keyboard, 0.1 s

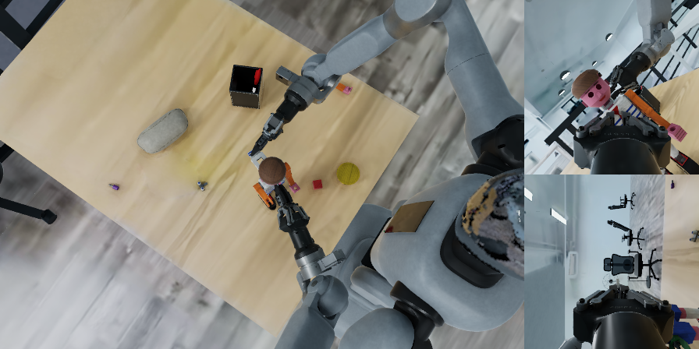R -40 1130 317, -62 0 -79, 0 100 0, 5. L 27 1147 231, -38 1 92, 66 70 26, 14. Camera 1356, -1 97 22, 100 1 0

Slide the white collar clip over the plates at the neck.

R> d2 s2 x5 L> x1
